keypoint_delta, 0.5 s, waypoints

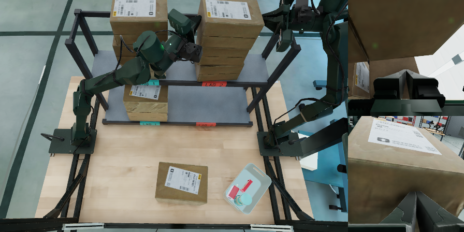R 275 452 547, -97 11 19, 16 -22 96, 0. L 84 446 533, 64 -29 71, -19 -96 -22, 0. Camera 1028, 2 90 43, 100 -3 0

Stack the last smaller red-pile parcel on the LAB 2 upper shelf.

R504508528500500496500500496 L520513525488502510488502510
